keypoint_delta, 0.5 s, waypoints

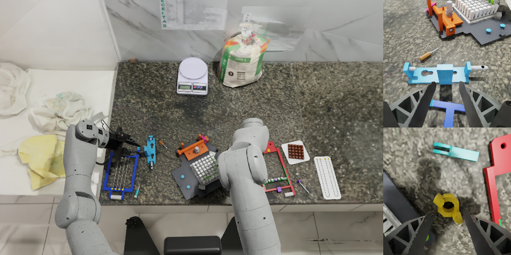R 237 1189 471, 0 100 -1, 100 0 -5, 44. L -213 1165 514, 71 70 6, 9 0 -100, 37. Camera 1236, 2 88 47, 100 -2 0

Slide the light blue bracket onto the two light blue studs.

R500483501495500500504500499 L499500501500501496499501504
